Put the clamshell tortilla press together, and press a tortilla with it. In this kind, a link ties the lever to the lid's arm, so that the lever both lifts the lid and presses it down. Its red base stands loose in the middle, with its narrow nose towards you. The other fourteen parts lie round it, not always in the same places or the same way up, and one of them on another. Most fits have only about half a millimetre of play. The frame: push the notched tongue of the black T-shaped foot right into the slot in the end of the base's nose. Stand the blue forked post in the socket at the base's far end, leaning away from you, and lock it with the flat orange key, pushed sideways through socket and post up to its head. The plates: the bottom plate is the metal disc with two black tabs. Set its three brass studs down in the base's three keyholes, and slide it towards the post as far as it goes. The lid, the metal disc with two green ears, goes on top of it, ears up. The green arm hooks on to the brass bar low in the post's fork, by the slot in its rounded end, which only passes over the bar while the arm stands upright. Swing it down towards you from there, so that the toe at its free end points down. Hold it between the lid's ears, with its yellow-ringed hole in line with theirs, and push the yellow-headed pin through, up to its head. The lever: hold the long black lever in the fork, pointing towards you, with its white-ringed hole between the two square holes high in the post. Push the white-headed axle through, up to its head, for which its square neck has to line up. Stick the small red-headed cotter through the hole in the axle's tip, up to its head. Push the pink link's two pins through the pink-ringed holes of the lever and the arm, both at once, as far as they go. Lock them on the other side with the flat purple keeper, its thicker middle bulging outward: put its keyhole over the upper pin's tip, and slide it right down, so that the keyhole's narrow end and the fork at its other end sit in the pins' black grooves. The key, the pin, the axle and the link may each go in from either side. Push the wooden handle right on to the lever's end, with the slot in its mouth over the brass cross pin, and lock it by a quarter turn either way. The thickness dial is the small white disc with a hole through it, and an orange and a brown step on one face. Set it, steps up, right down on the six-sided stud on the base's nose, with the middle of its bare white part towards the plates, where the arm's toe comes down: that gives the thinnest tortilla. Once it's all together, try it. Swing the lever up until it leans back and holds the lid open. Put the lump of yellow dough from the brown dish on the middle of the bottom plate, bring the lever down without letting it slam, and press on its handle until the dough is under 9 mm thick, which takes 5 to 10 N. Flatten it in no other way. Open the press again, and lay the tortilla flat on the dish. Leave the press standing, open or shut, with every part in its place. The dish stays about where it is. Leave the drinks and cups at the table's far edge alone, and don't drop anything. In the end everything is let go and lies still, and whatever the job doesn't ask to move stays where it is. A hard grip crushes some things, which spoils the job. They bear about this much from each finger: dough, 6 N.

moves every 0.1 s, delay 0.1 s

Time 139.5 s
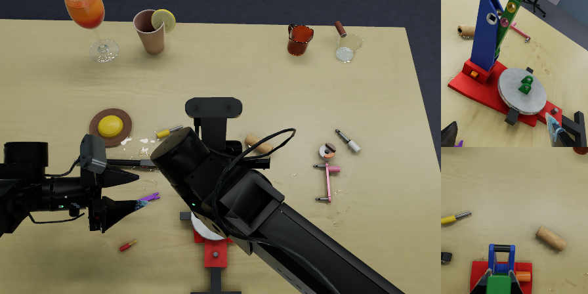C565 R499640317499568574600501500012 L467658300593534517532456416069

R499510498
R498510498497499499490
R498512498497499499490
R498513498497499499490
R498513499497499499490
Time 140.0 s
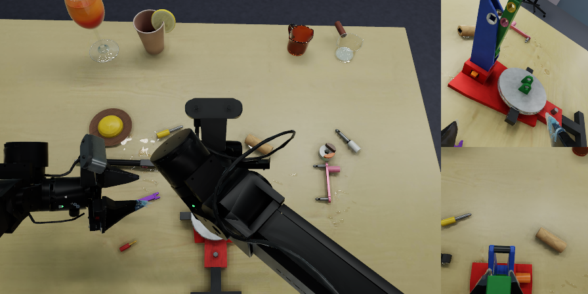C565 R499640317499567575600501500012 L467658300593534517532456416069

R499514499496499499490
R499515498496498499490
R500516498496498499490
R499516497496498499490
R500516495495499499490
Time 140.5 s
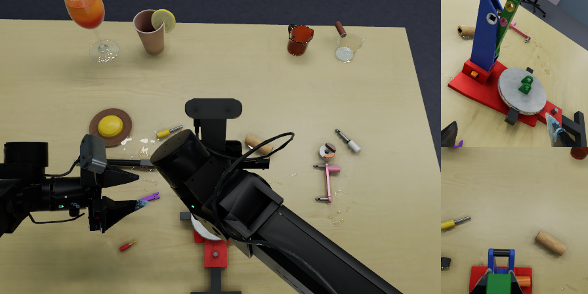C565 R499640318500565576600501500012 L467658300593534517532456416069

R500516495494498499490
R499516495494498499490
R499516495494498499490
R499516495494498499490
R499516495494498499490
R499516495494498499490
R499516495494498499490
R499516495494498499490
R499516495494498499490
R499516495494498499490
R499516495494498499490
R499516495494498499490
R499515495494498499490
R499514495495498499490
R499512495496499499490
R499510495497499499490
R499508496498499499490
R500506496499499499490
